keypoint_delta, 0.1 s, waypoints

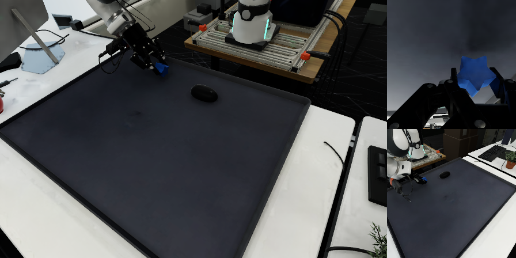R -146 440 685, 56 75 -35, 57 -4 82, 45. Camera 488, -5 75 66, 100 6 0

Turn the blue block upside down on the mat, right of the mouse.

R494507500526489524480493458
